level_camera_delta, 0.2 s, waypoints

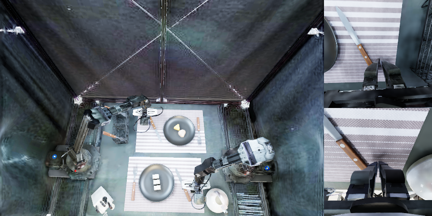R 199 1214 60, 0 91 -41, 100 1 1, 0. L -88 1218 501, 0 97 -25, -100 -1 -3, 0. Camera 1238, 1 90 44, 100 -2 0

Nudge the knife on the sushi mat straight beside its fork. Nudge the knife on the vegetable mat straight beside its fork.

R498504500501503501500 L503501503499504499500
